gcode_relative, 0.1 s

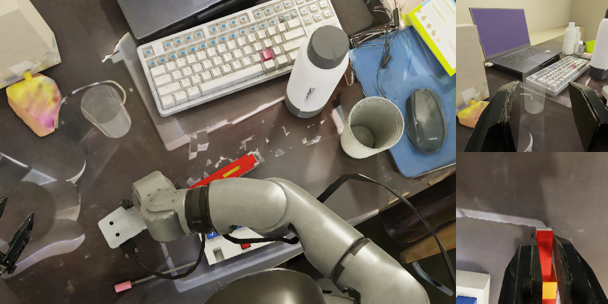R 230 112 21, -2 11 -99, 97 23 0, 12. L 273 282 197, 68 -73 5, -74 -68 2, 40. Camera 108 26 984, 19 -6 -98, -30 -95 0

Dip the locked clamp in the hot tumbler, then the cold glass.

T1 G91 G1 X-0.2 Y0.0 Z-0.4 A0.0 B0.0 C0.0 S0.0
T2 G91 G1 X0.0 Y0.0 Z0.0 A0.0 B0.0 C0.0 S39.6
